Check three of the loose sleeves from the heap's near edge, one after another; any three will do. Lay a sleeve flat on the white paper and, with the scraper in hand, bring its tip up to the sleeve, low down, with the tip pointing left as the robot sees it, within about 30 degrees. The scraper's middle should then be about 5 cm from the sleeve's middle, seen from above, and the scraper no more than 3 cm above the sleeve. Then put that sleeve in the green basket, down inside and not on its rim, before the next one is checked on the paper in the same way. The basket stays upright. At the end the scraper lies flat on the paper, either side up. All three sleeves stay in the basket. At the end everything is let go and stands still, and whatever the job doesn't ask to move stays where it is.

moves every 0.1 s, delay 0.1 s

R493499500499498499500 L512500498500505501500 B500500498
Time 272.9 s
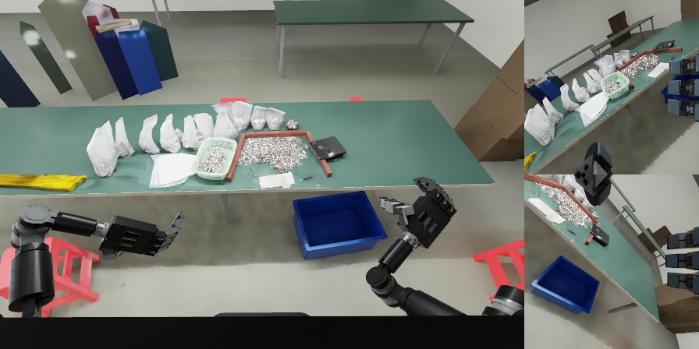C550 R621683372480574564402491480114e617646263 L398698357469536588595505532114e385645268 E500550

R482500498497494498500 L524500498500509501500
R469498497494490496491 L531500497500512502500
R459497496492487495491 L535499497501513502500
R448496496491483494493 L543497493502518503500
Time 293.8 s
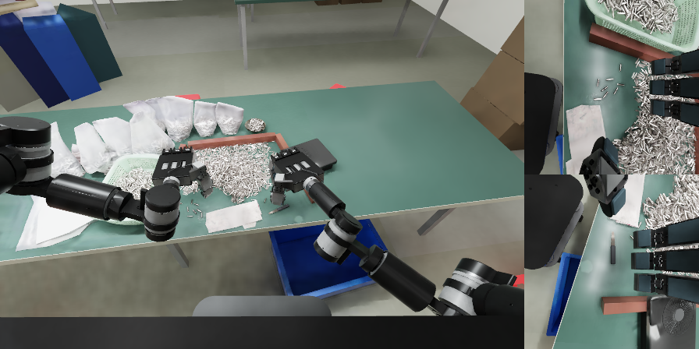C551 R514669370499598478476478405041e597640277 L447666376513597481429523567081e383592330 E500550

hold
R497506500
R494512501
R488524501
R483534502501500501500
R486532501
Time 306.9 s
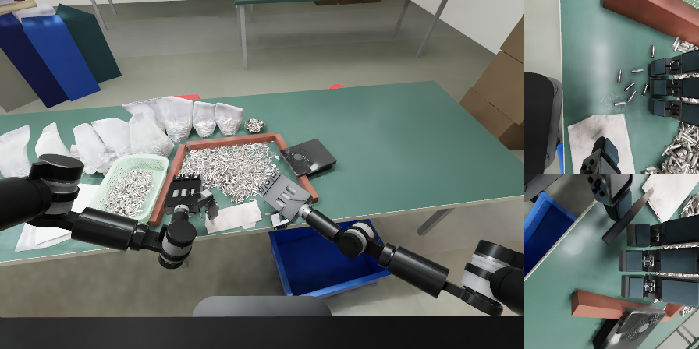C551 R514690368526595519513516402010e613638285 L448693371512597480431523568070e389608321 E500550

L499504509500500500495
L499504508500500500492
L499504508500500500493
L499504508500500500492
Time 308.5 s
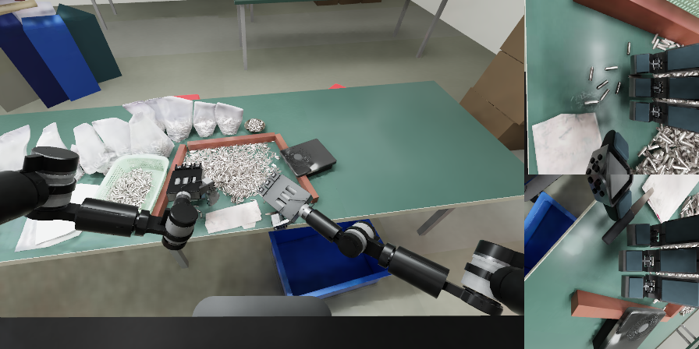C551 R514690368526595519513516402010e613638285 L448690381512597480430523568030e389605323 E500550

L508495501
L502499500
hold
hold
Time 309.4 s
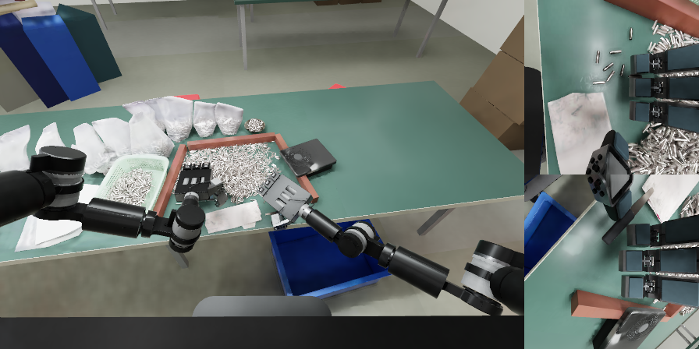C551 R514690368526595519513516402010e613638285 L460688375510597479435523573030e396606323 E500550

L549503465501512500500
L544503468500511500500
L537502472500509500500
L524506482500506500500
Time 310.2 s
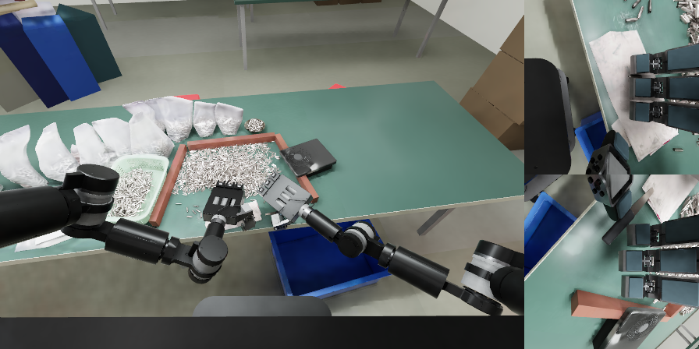C550 R514690368526595519513516402010e613638285 L481694359506597478449522583030e407611317 E500550

L497490477500501500520
L496489477500500500524
L497491480500500500519
L497493481500500500523
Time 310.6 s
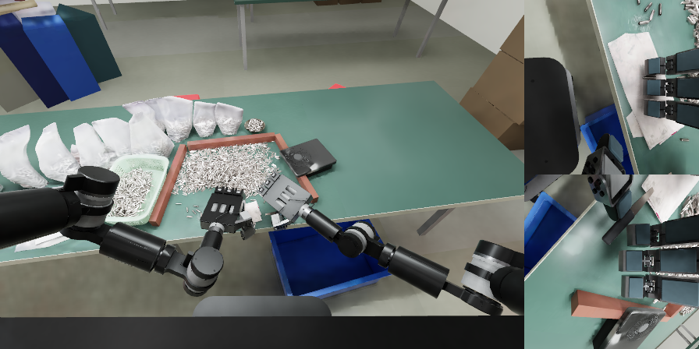C551 R514690368526595519513516402010e613638285 L481690351507597478450522584066e407612316 E500550

L498493482500500500518e496506495
L498495487500500500524e497505496
L499497492500500499519
L499499497500500500505
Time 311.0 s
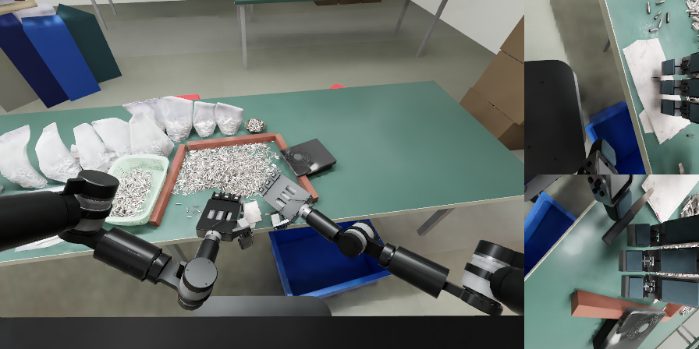C551 R514690368526595519513516402010e613638285 L480688344506597478450522584104e406614315 E500550

hold
hold
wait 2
L500494500
L500488500
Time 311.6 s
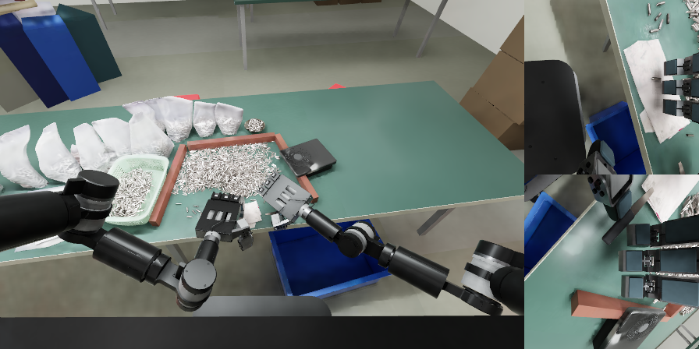C551 R514690368526595519513516402010e613638285 L480687343506597478450522584105e405613315 E500550

R493501500501501500500 L482489497
R487501501 L465492493
R470501501500503498500 L451493492
R456502500501505497500 L444493490
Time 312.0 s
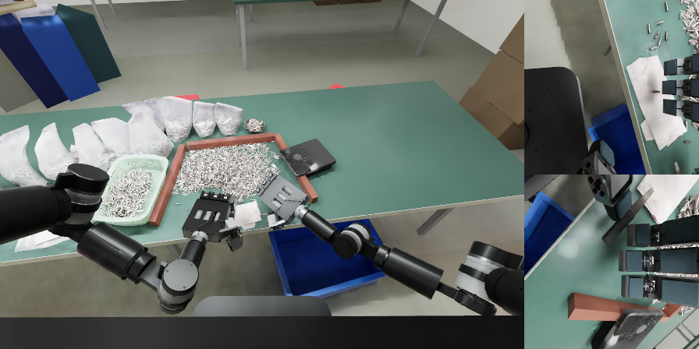C551 R510691369528594520511518402010e607638284 L470683341506597477450523584105e398611318 E500550

R446502497500505498500 L448495492
R444502498500506497500 L455496493
R456500498501504499500 L470497495
R468498498501502500500 L482499497
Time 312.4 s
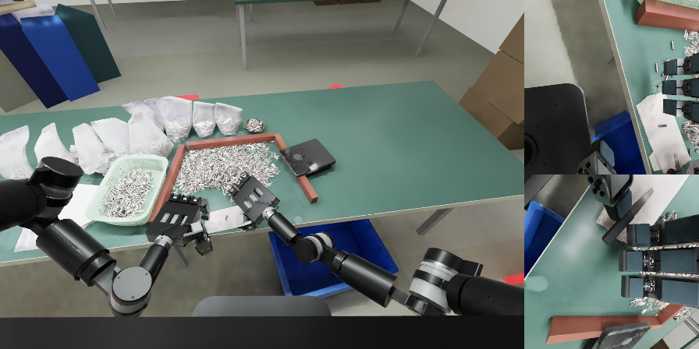C551 R486692368533592518504518402010e580635281 L447681337505597478449522583105e383608320 E500550

R482502500 L492499499
R488502499 L498500500
R492503499
R493503499
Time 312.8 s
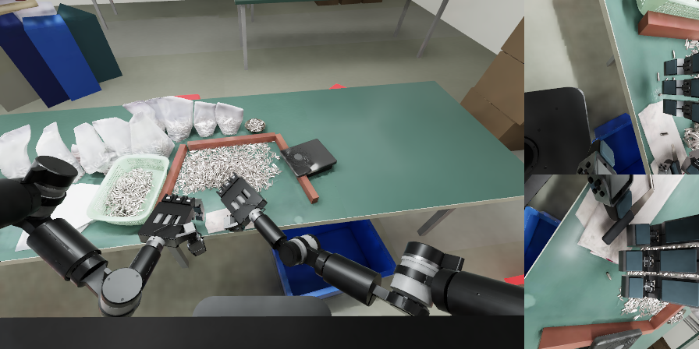C551 R482694369535592518502518402010e571631282 L447680337506597478450522584105e380608321 E500550

R495501500
hold
hold
hold
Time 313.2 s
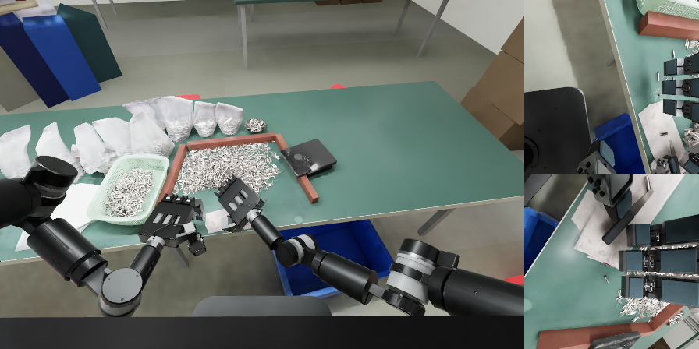C551 R481694369535592518502519402010e570630282 L447680337506597478450522584105e381608321 E500550

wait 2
R505498500500501500500 L505501502
R509495500499502500500 L511501504
R522495501 L524502509
R533496502 L536504513
R546498504 L543504515
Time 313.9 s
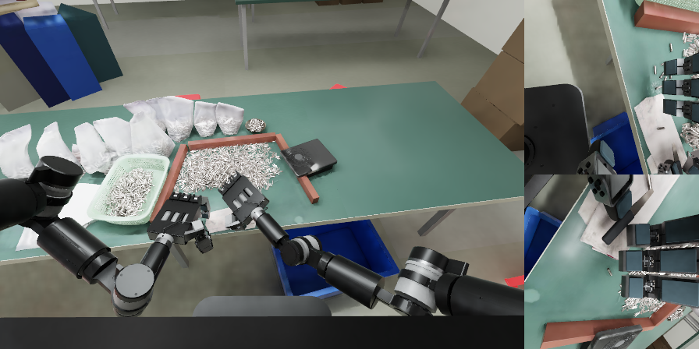C551 R486691369535592518501518402010e576633280 L453681340506597478450522584105e385608321 E500550

R553498505 L547504516
R549500505 L535508510
R541500505 L522512503
R528500503 L510513498
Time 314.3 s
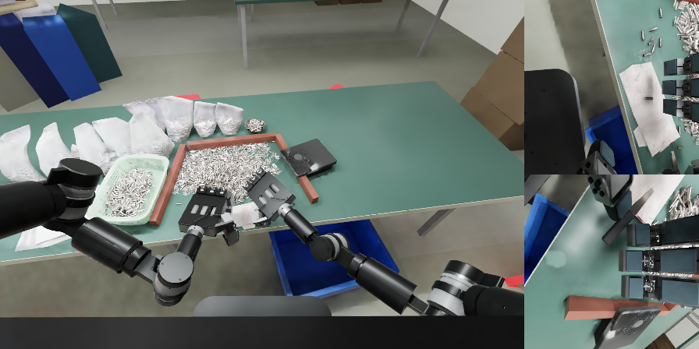C551 R508689371535592517501518402010e593639276 L471684346506597478451522584105e397610319 E500550

R517501502 L502512496
R508502500 L500507497
R502500500 L500502499
hold
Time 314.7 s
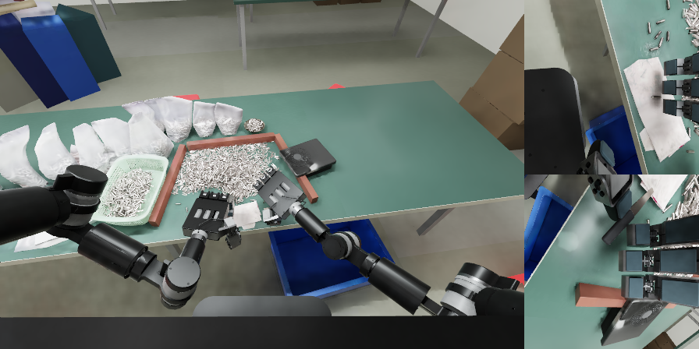C551 R513689372536592517501518402010e598640275 L471687345506597478450522584105e399613317 E500550

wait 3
L500502496499499499500
L500503493
L500506494
L500507496
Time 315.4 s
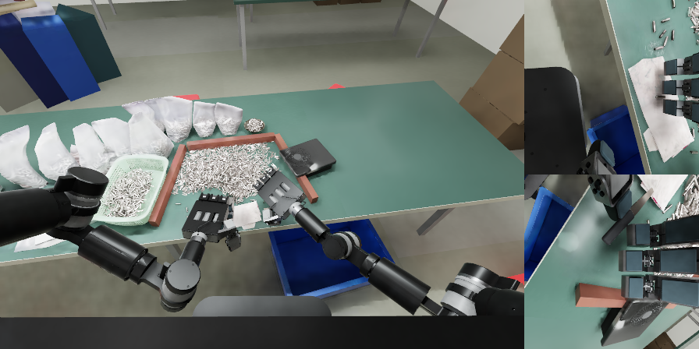C551 R513689372536592517501518402010e598640275 L471689343507597477449523583105e399613316 E500550

L499508498
L500508499
L500505500
hold
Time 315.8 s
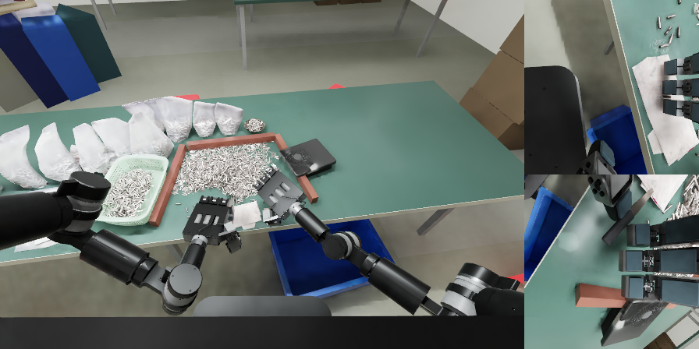C551 R513689372536592517501518402010e598640275 L471691343507597478449523583105e399615315 E500550

hold
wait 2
L500502499
L500503500
hold
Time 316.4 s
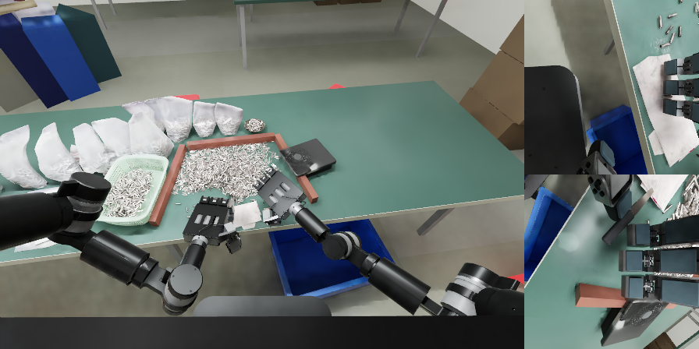C551 R513689372536592517501518402010e598640275 L471692343507597478449523583105e399615315 E500550

L500499500
L501499506500500500492
L501500514500500500492
L500500513500500500494
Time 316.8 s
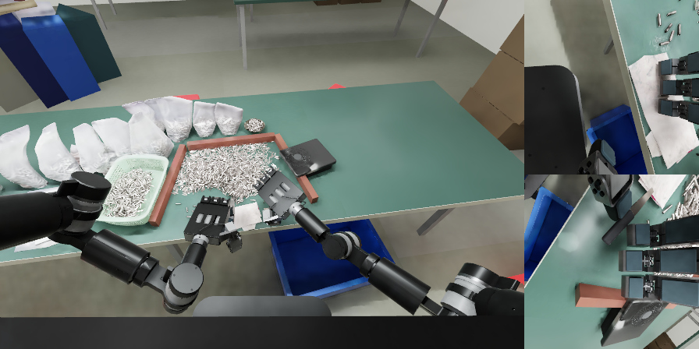C551 R513689372536592517501518402010e598640275 L472692344507597477450523583095e399615315 E500550

L500500511500500500492
L500501510500500500494
L500501511500500500492
L500503510500500500495
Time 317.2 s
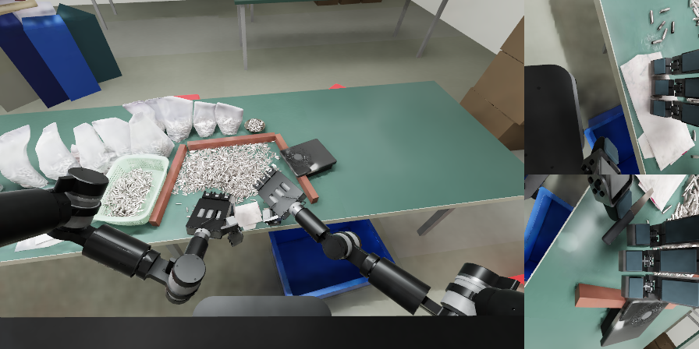C551 R513689372536592517501518402010e598640275 L472692349507597477450524583078e399613317 E500550

L500504510500500500492
L500504509500500500494
L500504508500500500492
L499504507500500500493
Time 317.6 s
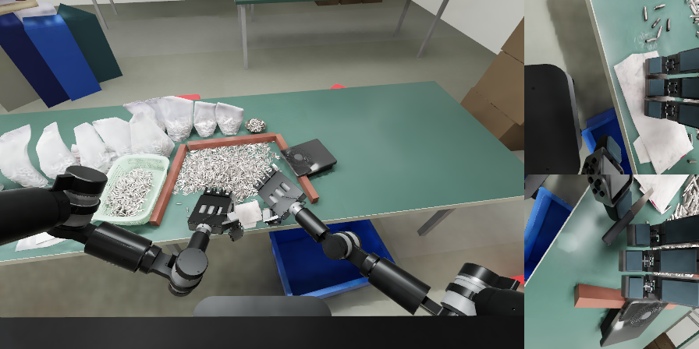C551 R513689372536592517501518402010e598640275 L472693352508597477450524584062e399613317 E500550

L499504507500500500492
L499503507500500500494
L500502507500500500492
L499503507500500500494
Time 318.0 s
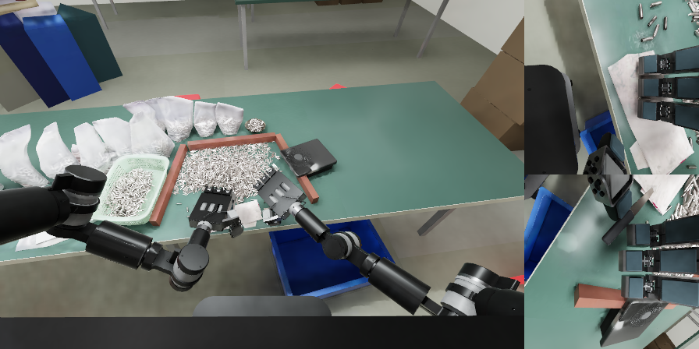C551 R513689372536592517501518402010e598640275 L472695355507597477450523584045e399612317 E500550

L500504507500500500492
L499502505500500501493
L499500503500500500493
L500495502
